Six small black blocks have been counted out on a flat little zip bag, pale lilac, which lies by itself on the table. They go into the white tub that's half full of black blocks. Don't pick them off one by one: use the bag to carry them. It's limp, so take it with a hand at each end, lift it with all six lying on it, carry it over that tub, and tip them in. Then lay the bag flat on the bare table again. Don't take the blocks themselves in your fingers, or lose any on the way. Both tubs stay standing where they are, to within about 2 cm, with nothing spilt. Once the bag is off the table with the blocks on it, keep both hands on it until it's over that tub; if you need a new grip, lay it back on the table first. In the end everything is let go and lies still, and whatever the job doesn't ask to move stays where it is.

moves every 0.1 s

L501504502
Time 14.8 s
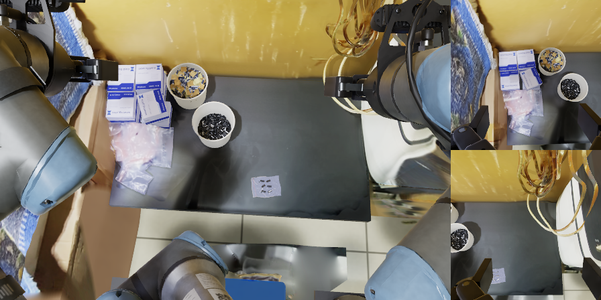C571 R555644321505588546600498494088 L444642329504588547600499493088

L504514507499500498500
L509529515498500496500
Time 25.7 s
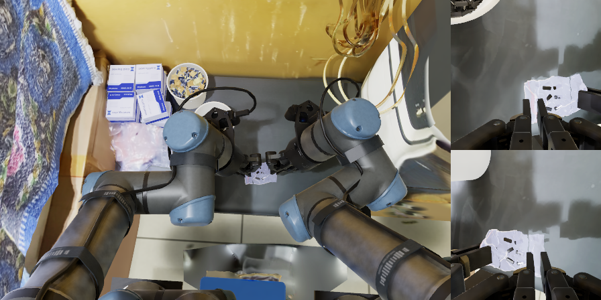C571 R527738315462593497592538505009 L511738313537593502593463505008

R492489509 L493488510
R492489509 L492488510
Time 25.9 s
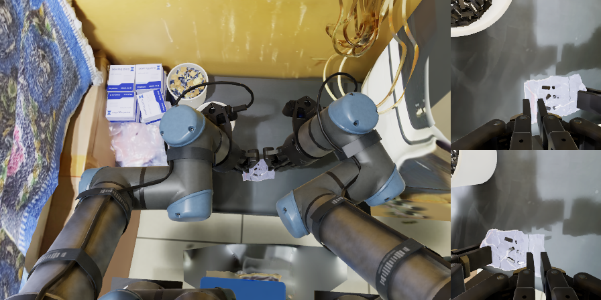C571 R526735317462593497592538505009 L509735315537593502593463505008

R492489509 L492488510
R492490510 L492489510
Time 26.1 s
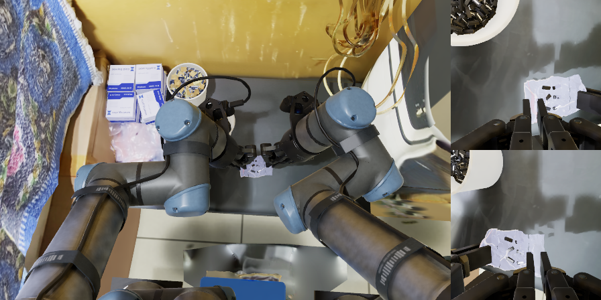C571 R524734318462593498592538505009 L508734317537593502593463505008

R492490510 L492490510
R492490510 L492490511
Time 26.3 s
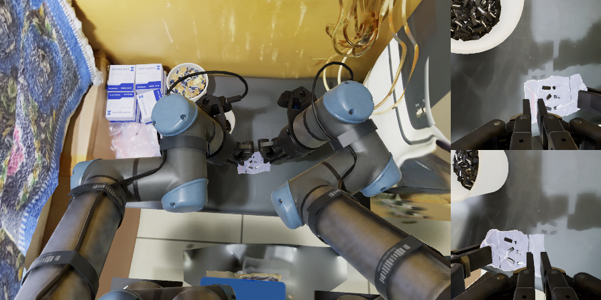C571 R523732320462593498592538506009 L507732318537593502593463505008

R491491510 L492490511
R491491511 L492490511
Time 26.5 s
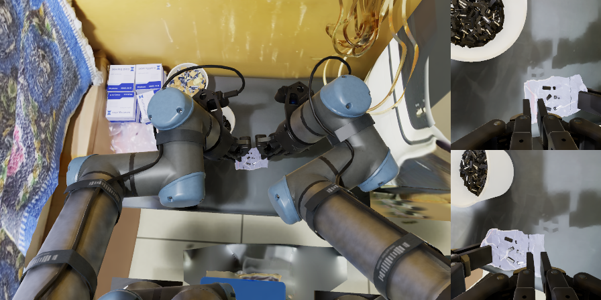C571 R521729322462593498592538506009 L505730321537593502593463505008

R491492511 L492490511
R491493511501500499492 L491491512
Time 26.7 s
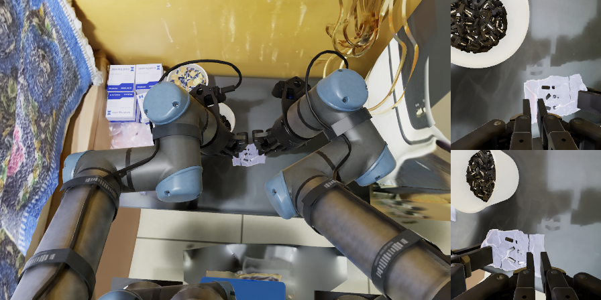C571 R520728324462593498592538506009 L503728323537593502593463505008

R491494511 L491492512501500500492
R490494511502500500492 L490493512502500500492
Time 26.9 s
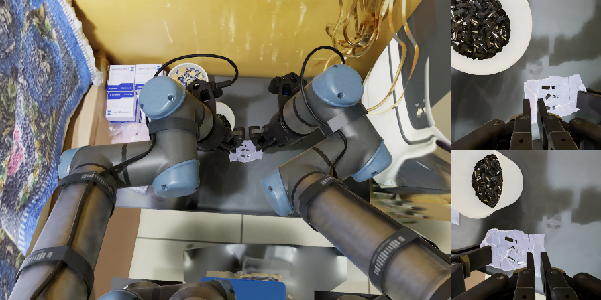C571 R518726326463593499593537506009 L502727325537593503593463505008

R490494511502500500492 L490493512502500500492
R490495511503500500492 L490493512503500500492
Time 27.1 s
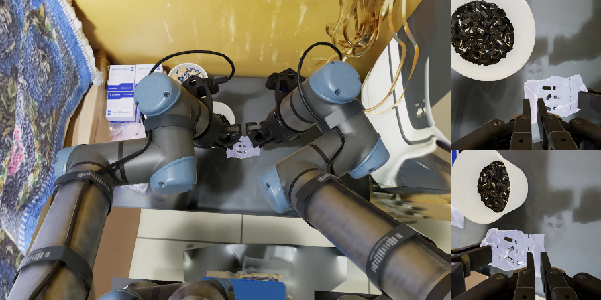C571 R516725328462593500592538507009 L500726327537593504593463504008

R490495512 L491493512
R490496513503500500492 L491495512503500500492
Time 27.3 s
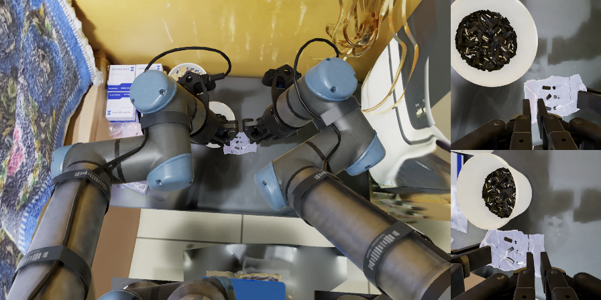C571 R514724330462593501592537507009 L498724329537593506593463504008

R489496513503500500492 L490495513503500500492
R490498512504500500492 L490497513504500500492
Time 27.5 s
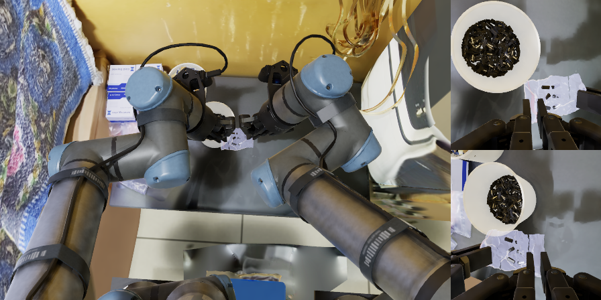C571 R513724332462593503592537508009 L496724331537593508593463503008

R489498513503500500492 L489497514503500500492
R489499513504500500492 L490498514503500500492
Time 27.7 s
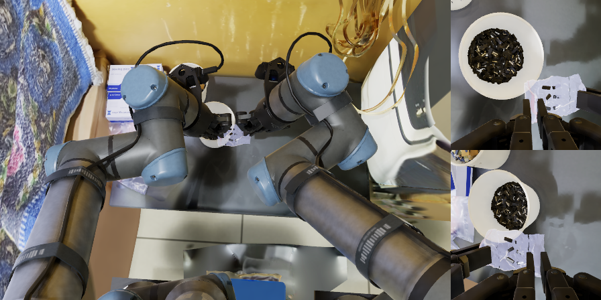C571 R511723335462592505592537509009 L494723333537593510593463502008

R489499513503500500492 L490499513503500500492
R490500512504500500492 L490500513504500499492
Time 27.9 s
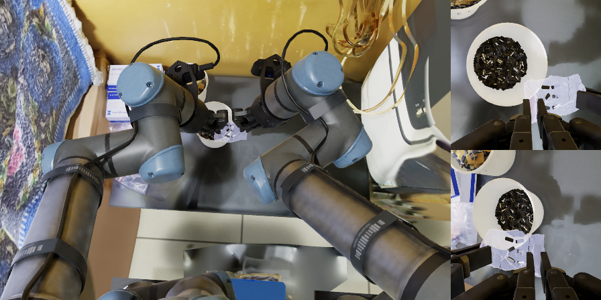C571 R509723337462592507592537510009 L493723336536592512593463501008

R490501512 L490500513503500499492
R490502511503500500492 L490501512503500500492
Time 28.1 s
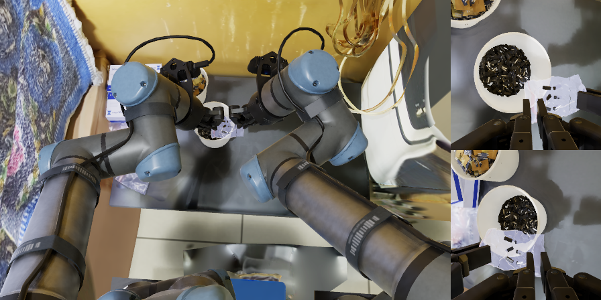C571 R507723339462592509592537510009 L491723338537592514593463500008

R493501509 L493500508
R493501508502500500492 L494501508
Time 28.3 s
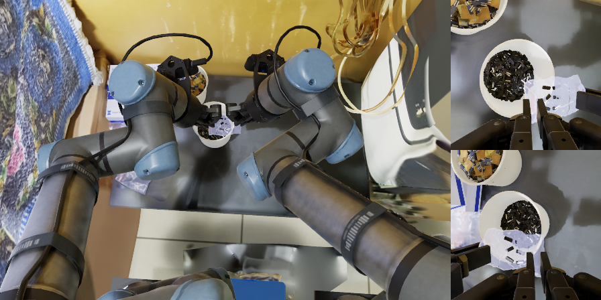C571 R506723340462592510592537511009 L489723339536592515593463500008

R494501508 L494501507501499500492
R493503508502500500492 L494502509
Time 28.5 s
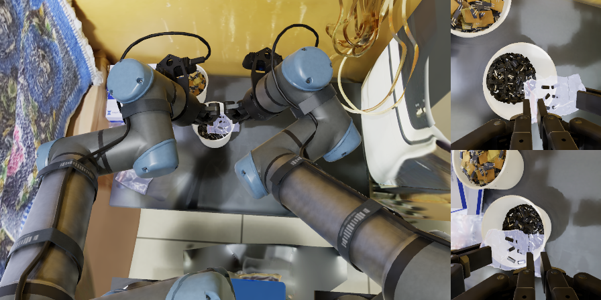C571 R505723342462592511592537511009 L488723341536592516593463500008

R494502507 L494501508502500500492
R494502506 L495502507
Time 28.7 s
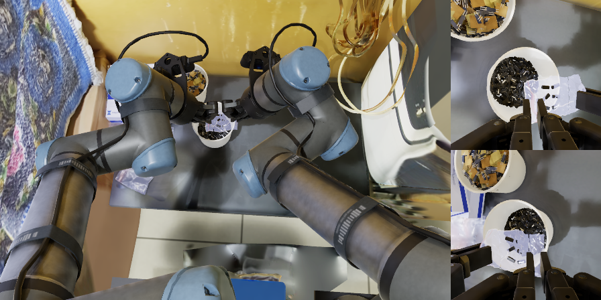C571 R504723343462592512592537512009 L487723342536592517593463500008

R496501504 L496500505
R496502504501500500492 L497501504
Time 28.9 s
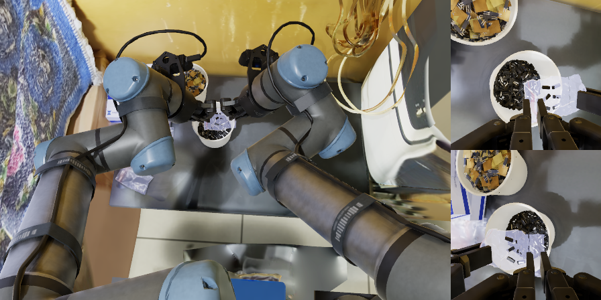C571 R503723344462592512592537512009 L487724343536592517593463499008

R497502504 L497501504
R496502505 L496501505
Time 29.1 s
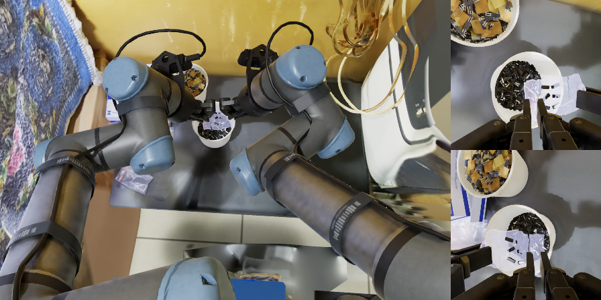C571 R502723344462591513592537512009 L486724343536592517593463499008

R496502504 L496501505
R497502504 L497501504501500500492
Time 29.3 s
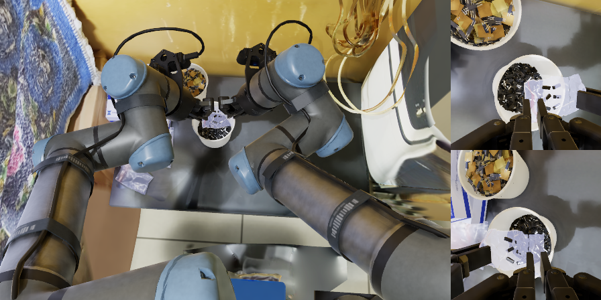C571 R502724345462591513592537512009 L485724344536592517593463499008

R497502503 L498501504
R497502503 L498501504
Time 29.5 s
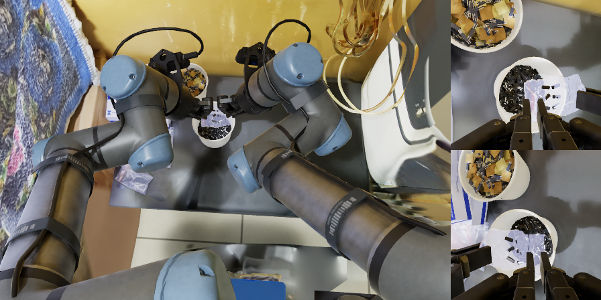C571 R501724346462591513592537512009 L485724345536592518593464499008

R498502503 L498501503
R497501503 L498501503
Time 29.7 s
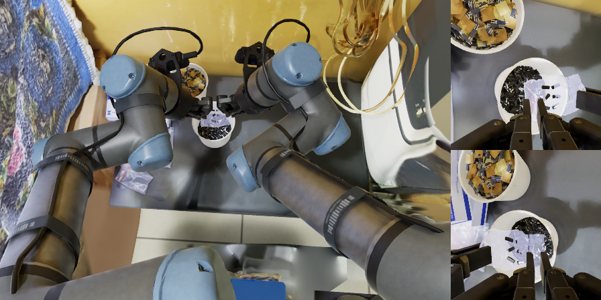C571 R501724346462591513592537512009 L485724345536592518593464499008

R498501503 L498500503
R498502502 L498501503
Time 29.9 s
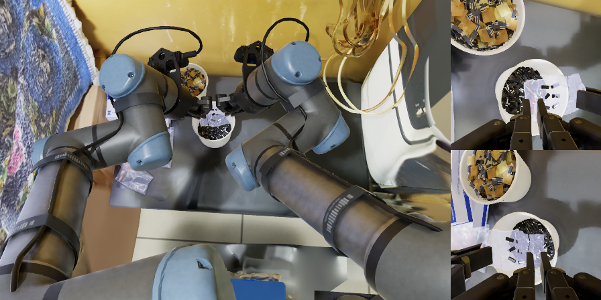C571 R500724347462591513592537512009 L484724346536592518593464499008

R498502502501500500492 L498500503
R499501501 L499501502
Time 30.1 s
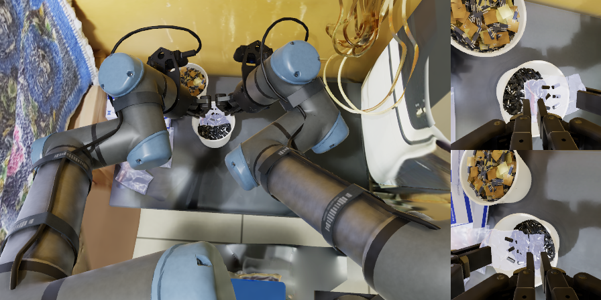C571 R500724347461591513592537512009 L484724346536592518593464499008

R499501501 L499501502
R499503501 L498501502
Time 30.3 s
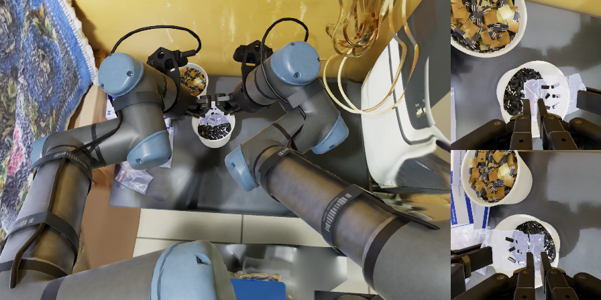C571 R500724347461591514592537512009 L484724346536592518593464499008

R498503502 L498501503
R498501503 L498500503
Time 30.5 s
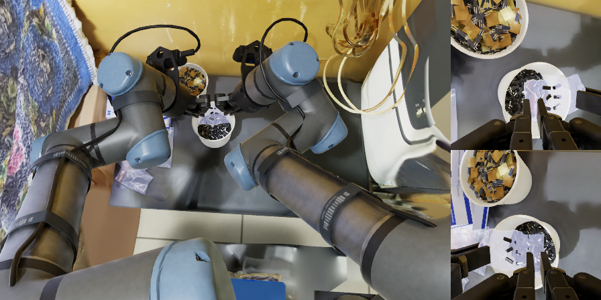C571 R500725348462591514592537512009 L483725347536592518593464499008

R498500502 L499501503
R498501502 L498500503
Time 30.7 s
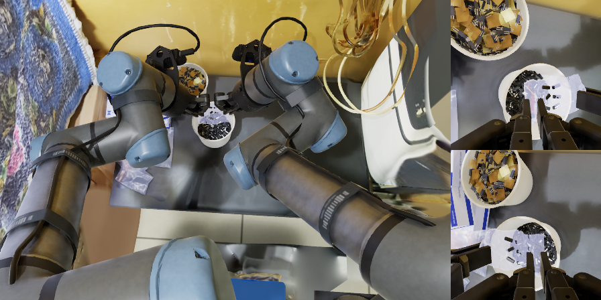C571 R499724348461591514592537512009 L483724347536592518593464499008

R499502501 L499501502
hold
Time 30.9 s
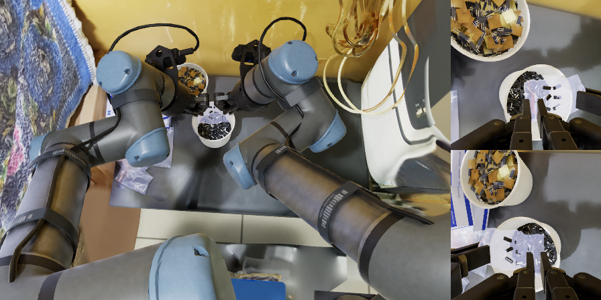C571 R499725348462591514592537512009 L483725347536592518593464499008

hold
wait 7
R500500500508500500492 L500500499509500500492
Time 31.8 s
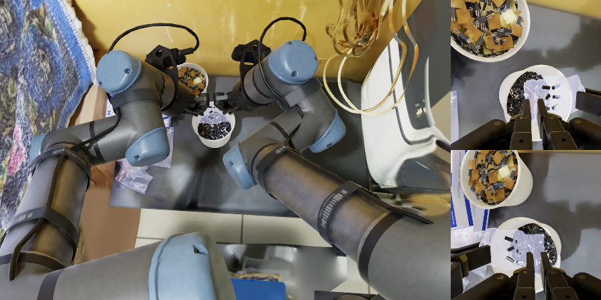C571 R499725349462591515592537513009 L483725348536591518593463499008

R500500500516500501492 L500500499516500500492
R500500499522500501492 L500500499522500501492
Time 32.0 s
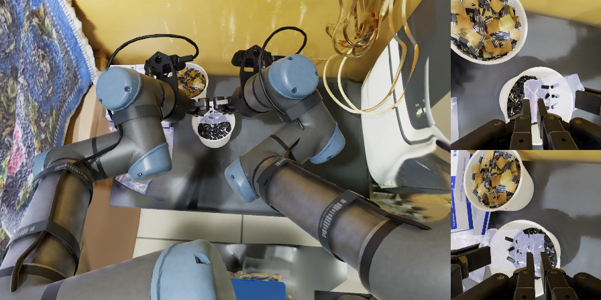C571 R499725349461589525592536517009 L483725347536589529593464494008

R500499500522500502492 L500499500522500501492
R500499499522500501492 L500500499523500502492
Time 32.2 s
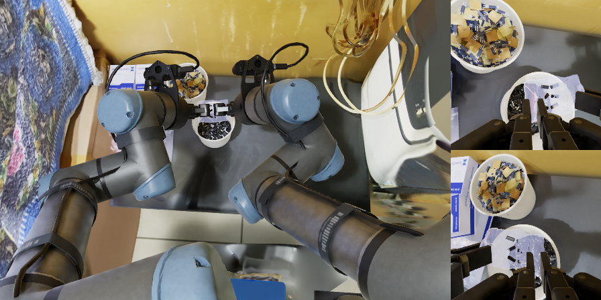C571 R499725349460584537591534522009 L483725347535584541593466489008

R500499499522500501492 L500500499523500501492
R500500499522500501492 L500500499522500501492
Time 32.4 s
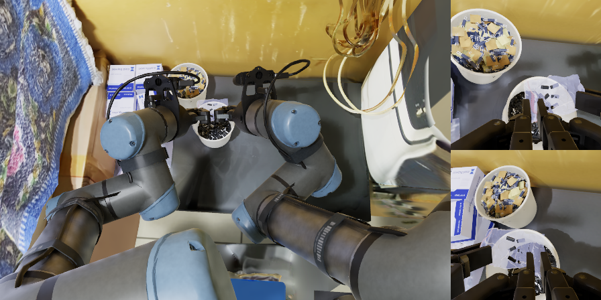C571 R499724348459578548591531526009 L483725347535578553594469485008

R500501500522500501492 L500500499521500501492
R501501500520500501492 L500500499519500501492
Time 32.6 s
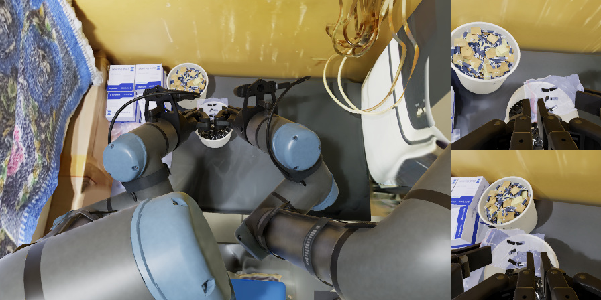C571 R499724349459570559591528530009 L483724347534570563594472481008

R501501499518500501492 L500501499518500501492
R501501499510500501492 L500501499511500501492
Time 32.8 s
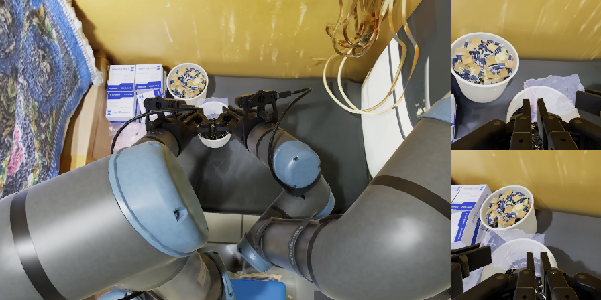C571 R499725349458563566591526533009 L483725347534563570594474478008

R500501499504500500492 L500501499504500501492
hold
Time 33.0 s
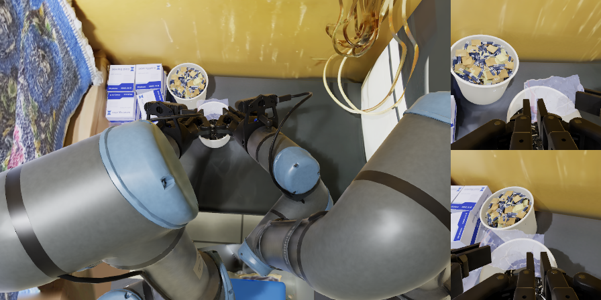C571 R499725348458562567591525533009 L483725347533562571594475478008

hold
hold
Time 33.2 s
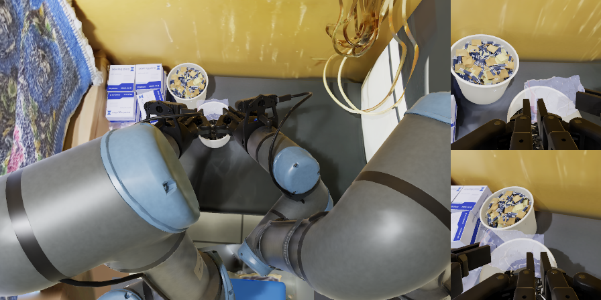C571 R499725348458562567591525533009 L483725347533563571594475478008

hold
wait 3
R503500495492500499492 L503500494493500499492
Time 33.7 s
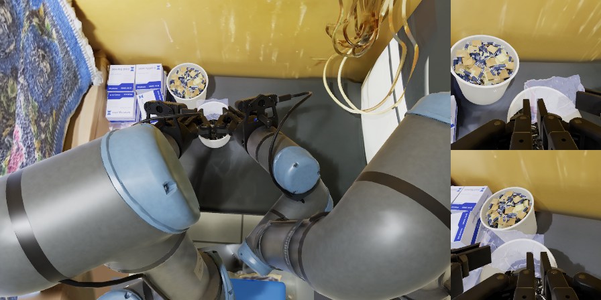C571 R499725348459563566591525533009 L483725347533563570594475478008

R505499489484500499492 L505499489485500499492
R508496485479500499492 L507496485479500499492
